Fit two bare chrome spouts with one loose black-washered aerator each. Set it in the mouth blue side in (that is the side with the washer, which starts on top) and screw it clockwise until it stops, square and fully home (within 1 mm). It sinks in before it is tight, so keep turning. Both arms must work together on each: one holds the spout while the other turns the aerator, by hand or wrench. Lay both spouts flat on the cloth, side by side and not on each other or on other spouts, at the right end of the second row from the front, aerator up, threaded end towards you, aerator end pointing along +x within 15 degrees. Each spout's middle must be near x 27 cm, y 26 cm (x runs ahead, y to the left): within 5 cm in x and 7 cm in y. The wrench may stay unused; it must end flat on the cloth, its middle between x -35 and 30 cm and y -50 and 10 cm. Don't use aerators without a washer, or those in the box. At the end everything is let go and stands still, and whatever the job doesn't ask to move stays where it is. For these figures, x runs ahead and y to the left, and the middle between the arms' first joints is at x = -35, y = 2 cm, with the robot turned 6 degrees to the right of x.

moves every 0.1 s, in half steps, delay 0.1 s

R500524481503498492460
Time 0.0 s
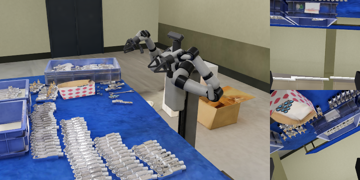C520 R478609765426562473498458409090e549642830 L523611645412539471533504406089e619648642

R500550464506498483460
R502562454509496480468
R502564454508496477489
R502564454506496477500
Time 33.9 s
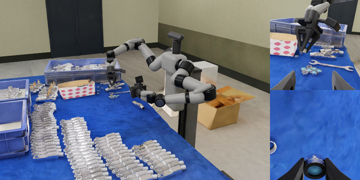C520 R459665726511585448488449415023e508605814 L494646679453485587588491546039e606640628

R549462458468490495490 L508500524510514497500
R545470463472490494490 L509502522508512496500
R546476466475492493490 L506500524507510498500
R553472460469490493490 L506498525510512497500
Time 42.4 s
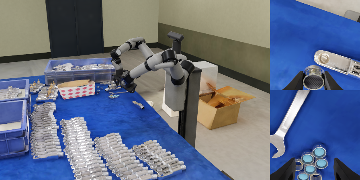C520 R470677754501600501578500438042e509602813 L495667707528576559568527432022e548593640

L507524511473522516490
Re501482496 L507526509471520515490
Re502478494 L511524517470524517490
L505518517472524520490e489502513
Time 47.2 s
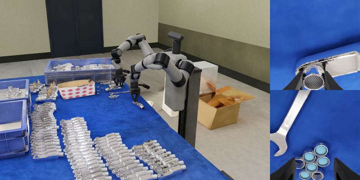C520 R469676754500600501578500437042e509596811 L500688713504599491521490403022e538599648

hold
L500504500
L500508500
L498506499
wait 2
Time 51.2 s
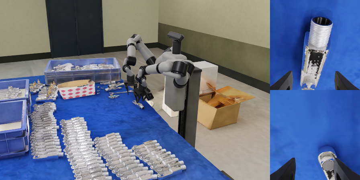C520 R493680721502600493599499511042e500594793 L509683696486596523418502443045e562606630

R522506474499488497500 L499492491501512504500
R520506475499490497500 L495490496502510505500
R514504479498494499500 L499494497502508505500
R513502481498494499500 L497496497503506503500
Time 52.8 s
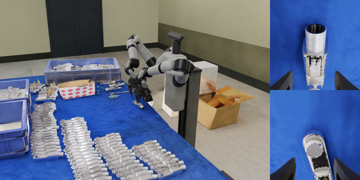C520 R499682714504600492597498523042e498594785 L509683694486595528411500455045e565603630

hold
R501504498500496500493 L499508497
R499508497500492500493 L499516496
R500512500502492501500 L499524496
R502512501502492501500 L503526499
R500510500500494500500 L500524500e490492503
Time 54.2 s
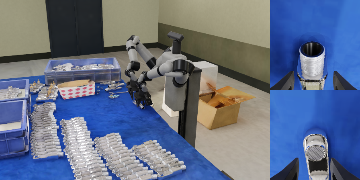C520 R499686712504599490593500537034e497594783 L509690693485595528411499454039e563603630

R497498503 L502504501
L504504499499500497494
hold
L501502498500500500494
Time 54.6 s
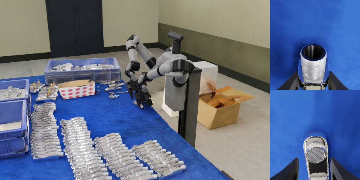C520 R499686712504599491593500537034e497594782 L509690693485595528411500454029e563603630

L501502498500500500495
L498500499500500500488
L498502499500500500488
L500502500500500500488
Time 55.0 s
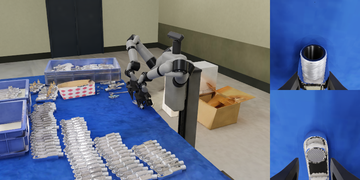C520 R499686712504600491593500537034e497593782 L509690693485595528411500454028e563603630

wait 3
R500506500
R501512503
R501516503
R500514500
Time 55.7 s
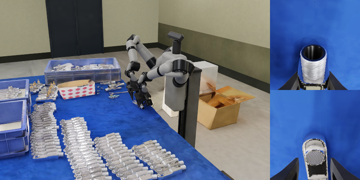C520 R499686713504600492593499537034e497593782 L509690693485595528411500454028e563603630

R499514497
R499514497
R497512497
R497510497
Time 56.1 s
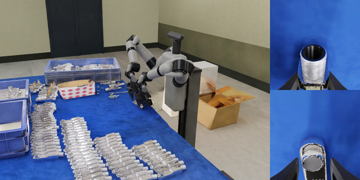C520 R499688713505600492593499537034e496594782 L509690693485595528411500454028e563603630

R498506495497500501495
R497506497497500501495
R497504497497500501495
R495502496499502502495e501496496
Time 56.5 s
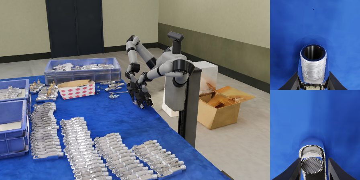C520 R500689713505600492593498537029e496595781 L509690693485595528411500454028e563603630

R497502497499502502495e499496496
R499502497499500502495
R501500498498500499495
R501500498498500499495
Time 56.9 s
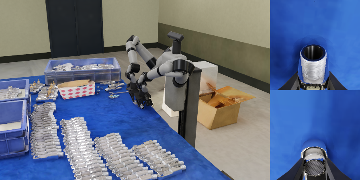C520 R499690712504600491593500537023e496595781 L509690693485595528411500454028e563603630

R501500498500500500495
R500500500500500500509
hold
hold
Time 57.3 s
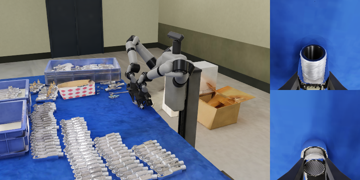C520 R499690712504600491593500537023e496595781 L509690693485595528411500454028e563603630

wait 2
R503500499501540496490
R503500499503580492490
R501502503505596491490
R501504503505594491490
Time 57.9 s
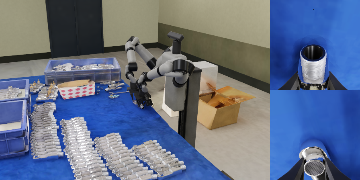C520 R499690712503600491600497501022e496596783 L509690693485595528411500454028e563603630

R500502500504596489490
R498504499505596491490
R498502499505594493490
R498500499505596493490e510516548
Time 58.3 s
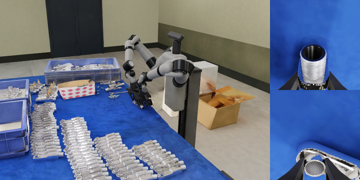C520 R499690712504600492578491438023e497595787 L509690693485595528411500454028e563603630

R500500500500500500490
R500500500500500500490
R497502501504514501490
R501500498500516500490
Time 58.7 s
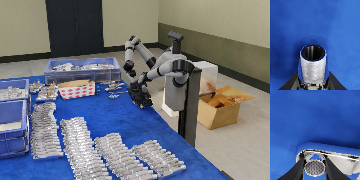C520 R499690712503600492562492422023e498597791 L509690694485595528411500454028e563603630

hold
Re502482490
Re502482490
hold
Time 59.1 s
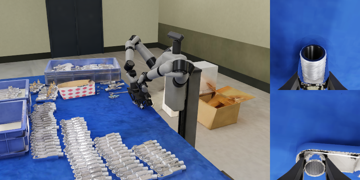C520 R499690712503600492559491419023e498596791 L509690694485595528411500454028e563603630

hold
hold
R500500500501520498490
R500500500501540496490
R498500499502550494490
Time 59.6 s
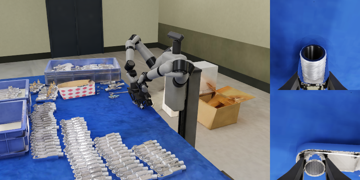C520 R499690712502600492552492415023e499595791 L509690694485595528411500454028e563603630

R500500500500550494490e505520527
R500500500499530496490e503520522
R501502503501512498490
R502502501
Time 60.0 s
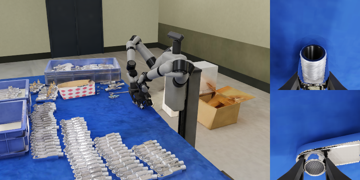C520 R498690712503600492529491405023e499597795 L509690694485595528411500454028e563603630

R501504503
R500500500500500500490
hold
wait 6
R500500500500500500514
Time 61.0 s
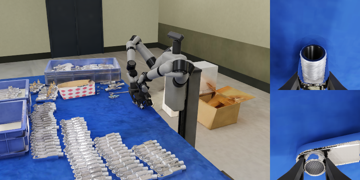C520 R498690712503600492528491404023e499597795 L509690694485595528411500454028e563603630

R500500500500500500514
R500500500500500500511
hold
hold
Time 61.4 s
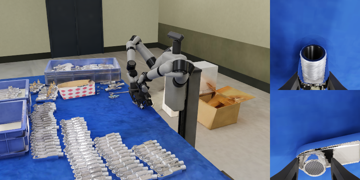C520 R498690712503600492528491404035e500597795 L509690694485595528411500454028e563604630

hold
R495480509502498501500
R488458515504496501500
R472450530507492505500 L501482498500498500490
R457456542511488506500e519502537 L499462496
R460470539509492505500e513516534 L496458494500496500490
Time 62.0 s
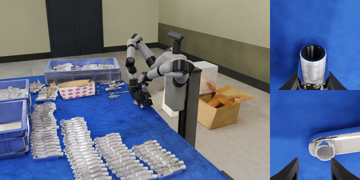C520 R496684717502600497533496406035e502595798 L510690693486595528411501454028e564603630

R462478541502494505500 L484452486501490504490
R469488557501492503500 L483450477501484503490
R464488559501494503500 L480446474501484504490
R463484555498494506509e526550556 L474456465501480504490
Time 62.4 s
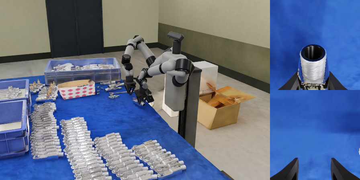C520 R489681726501600500537500407035e505599807 L509683690486595527415502447028e568602629

R461486560498496506509e532562558 L469466457501476504490
R466496560497500503505 L468472454501474504490
R469496561497498503500 L469478451501472504490
R466494564497496501500 L468482446501470504490e523524489
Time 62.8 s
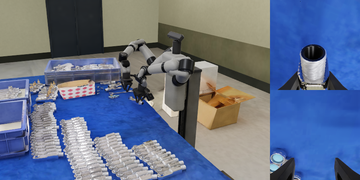C520 R482678738497600500540501408043e511608817 L505678683482595524424502435028e572603628

R465492562497496503500 L468484446501472504490e520526490
R463494561 L468486448501472503490
R464494564499496504500 L470486449501472503490
R464494564 L468484446501472504490
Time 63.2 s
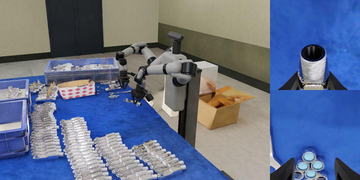C520 R476678751496600499542500409043e516616823 L501677673477595520437501422028e575606626

R465496562498496506500 L472484447501472503490
R464498564498496506500 L471484445501470503490
R468500561 L469484444499472504490
R469502561497498501500 L469484444499472504490
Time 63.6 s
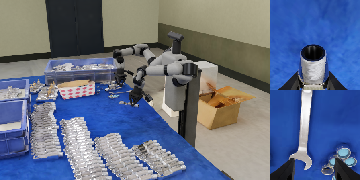C520 R468677763493600498545502410043e520621826 L496676663474595515453501412028e576607626

R466502564497496503500 L469482444499470504490
R469504561496496501500 L471482445499472504490
R472506560496496501500 L469486444499472504490
R472504560497496501500 L467490439499472502490
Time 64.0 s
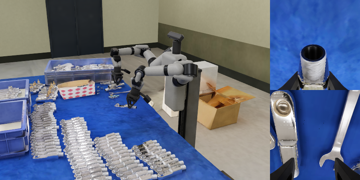C520 R462678776492600497546501411043e522623827 L491675653471595510471501404028e576607625

R473502558497496501500 L468492442499474502490
R488502534 L467492439499472504490
R501502509 L464496434499468504490
R504498495 L463494438500472506490
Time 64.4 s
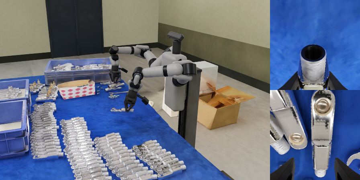C520 R456679786489599496547502412043e522624827 L487676642472596504490501401028e574606626

R503498497 L464496440501474504490
R503496497 L464500436501470504490e474478508
R503498497 L467498439497472503490e473476509
R503498499 L466492441497474503490
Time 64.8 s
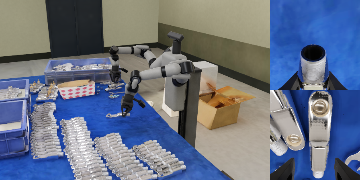C520 R457679785490599495547501412043e522624827 L482679630472596499510502400028e570605627

L455484435498472506490
L464494434496472505490
L474500448497478503490
L474498459499482502490
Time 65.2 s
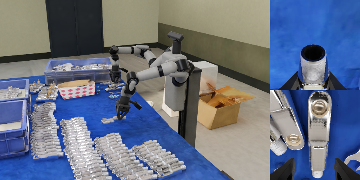C520 R457678785490599495548501412043e522624827 L476678619472596493526500404028e564603628

L475496457499482504490
L476490466498486506490
L481492476499490504490e481482512
L485492477499490504490e481480512
